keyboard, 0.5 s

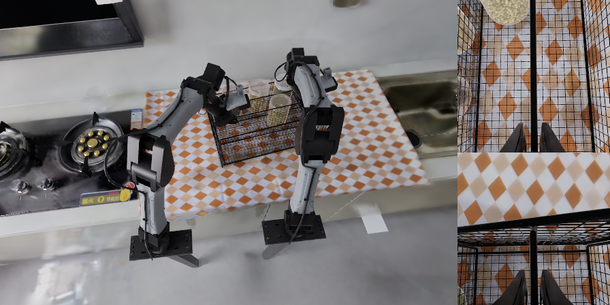R 302 731 605, 56 82 14, 25 -1 -97, 12. L 4 726 530, 53 84 14, 26 0 -97, 13. Camera 891, -2 88 48, 100 2 0

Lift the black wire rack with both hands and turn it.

R> d5 r49 w11 i7 e2 l2 x12 L> d8 r52 w5 i6 e2 l3 x13
